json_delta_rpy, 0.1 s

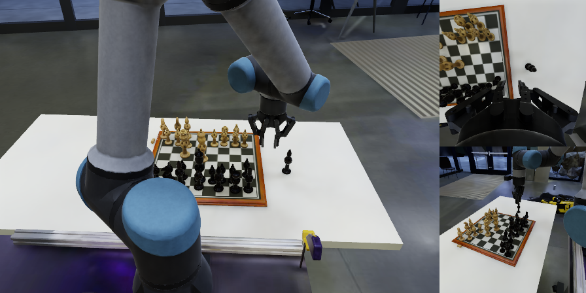R 440 -227 130, -1 1 -100, -10 -99 -1, 29. Camera -351 -99 685, 81 2 -59, 2 -100 -1

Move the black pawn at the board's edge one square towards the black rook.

{"arm": {"position": {"x": -4.0, "y": 14.6, "z": -5.4}, "rotation": {"roll": 0.0, "pitch": 0.2, "yaw": 0.0}}}
